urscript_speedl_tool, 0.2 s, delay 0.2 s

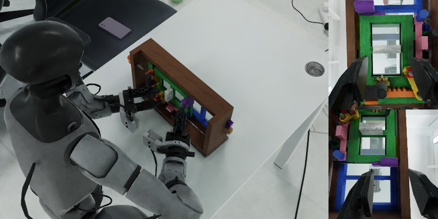R 46 912 576, 14 1 99, -2 -100 1, 46. L -22 946 661, 98 -1 20, 0 100 2, 56. Camera 1054, 0 84 55, 100 0 0

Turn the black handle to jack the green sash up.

speedl(in_tool([0.000, 0.000, 0.000, 0.00, 0.00, 0.00]), a=5) # right
rq_move(106) # right
speedl(in_tool([0.001, 0.003, -0.002, 0.00, 0.00, 0.00]), a=5) # left
rq_move(74) # left
